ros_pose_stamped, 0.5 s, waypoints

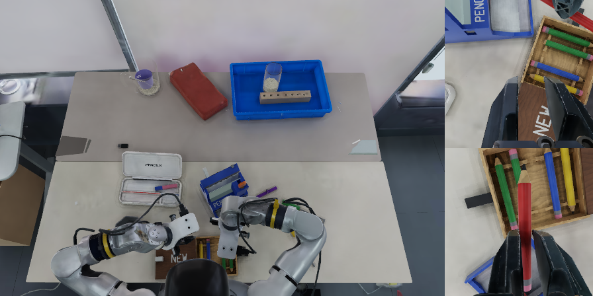R 175 -67 103, -27 11 -96, 22 97 5, 9. L 190 30 141, 18 -54 -82, -95 -32 1, 21. Camera 36 -45 1039, 42 -3 -91, -7 -100 0
right_pose: {position: {x: 0.1748, y: -0.0675, z: 0.1027}, orientation: {x: -0.107, y: -0.983, z: -0.040, w: 0.142}}
right_gripper: {position: 0.0095}
left_pose: {position: {x: 0.1902, y: 0.0304, z: 0.1410}, orientation: {x: 0.776, y: -0.556, z: 0.240, w: 0.176}}
left_gripper: {position: 0.0208}

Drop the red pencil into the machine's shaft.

right_pose: {position: {x: 0.2841, y: -0.1071, z: 0.1729}, orientation: {x: -0.410, y: -0.898, z: -0.115, w: 0.112}}
right_gripper: {position: 0.0000}
left_pose: {position: {x: 0.1900, y: 0.0307, z: 0.1409}, orientation: {x: 0.777, y: -0.555, z: 0.239, w: 0.176}}
left_gripper: {position: 0.0195}
